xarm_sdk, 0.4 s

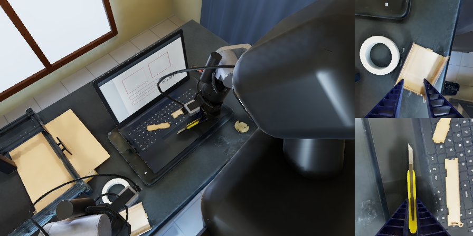R 313 -179 49, 10 33 -94, 97 -25 1, 15. L 251 262 78, 7 -27 -96, -100 -5 -6, 39. Camera 71 207 845, 34 -37 -87, -73 -68 0
right.set_servo_cartesian([313.2, -178.8, 49.2, 179.3, -20.0, 75.5])
right.set_gripper_position(119)
left.set_servo_cartesian([250.6, 262.5, 77.8, -176.5, -16.1, -88.0])
left.set_gripper_position(321)

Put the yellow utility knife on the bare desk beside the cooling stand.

right.set_servo_cartesian([313.1, -178.8, 49.1, 179.5, -20.0, 75.5])
right.set_gripper_position(0)
left.set_servo_cartesian([188.9, 264.1, 82.2, -180.0, -9.9, -111.0])
left.set_gripper_position(300)
